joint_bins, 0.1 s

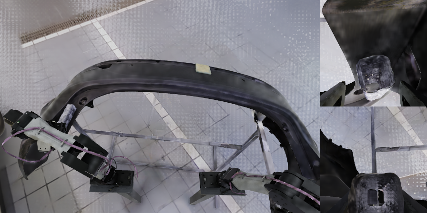R joints -136 111 64 -67 -26 47, -116 -486 1156, 57 -6 -82, 14 99 3, 40. L joints 65 78 74 -69 21 -113, 173 496 1331, 44 8 -90, 7 99 13, 58. Camera -168 11 2097, 52 3 -85, 2 -100 -2

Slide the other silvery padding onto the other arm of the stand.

128 128 128 128 128 128 0 126 128 127 130 127 126 166
